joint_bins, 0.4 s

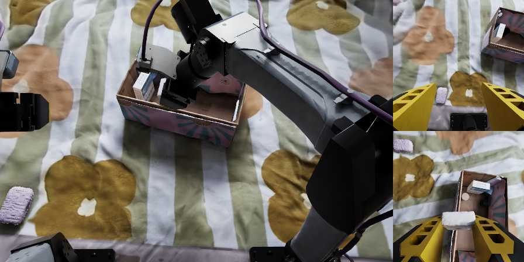R joints 32 105 92 -51 -22 -45, 344 35 209, 16 53 -83, 98 -16 8, 40. L joints 16 67 73 -70 8 14, 255 302 261, 47 0 -88, 0 -100 1, 74. Camera -6 -9 704, 45 -4 -89, -1 -100 3

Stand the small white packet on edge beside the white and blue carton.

112 157 117 212 92 166 99 128 128 128 128 128 128 199
